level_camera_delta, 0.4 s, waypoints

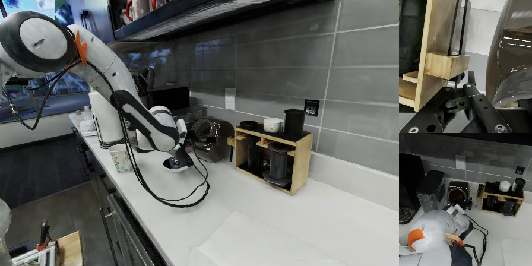R 60 319 813, 90 19 38, -42 20 89, 42. Camera 445, -2 34 94, 100 6 0

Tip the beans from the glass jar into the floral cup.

R503500504500500499499
